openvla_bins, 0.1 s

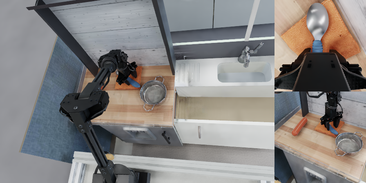R -27 -50 847, 27 42 87, 66 -74 15, 34. Camera 733, -27 -41 -87

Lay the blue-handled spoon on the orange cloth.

127 127 125 129 129 128 162
